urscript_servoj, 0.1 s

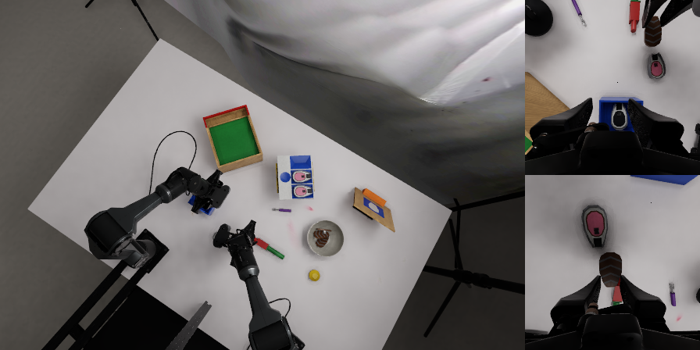R joints 54 112 -74 -1 54 -42, 218 8 63, 0 2 -100, 99 12 0, 32. L joints -4 100 -57 -23 51 91, 298 177 96, 2 -32 -95, -100 -3 -1, 58. Camera 276 -30 1187, 16 10 -98, 54 -84 0
servoj([0.9367, 1.9560, -1.2970, -0.0224, 0.9370, -0.7326]) # right
rq_move(174) # right
servoj([-0.0749, 1.7505, -0.9979, -0.3965, 0.8949, 1.5887]) # left
rq_move(107) # left

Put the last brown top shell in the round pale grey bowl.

servoj([0.6893, 1.8404, -1.1776, 0.0636, 0.8714, -0.9600]) # right
rq_move(182) # right
servoj([-0.2443, 1.6462, -0.7653, -0.6160, 0.6966, 1.5764]) # left
rq_move(104) # left
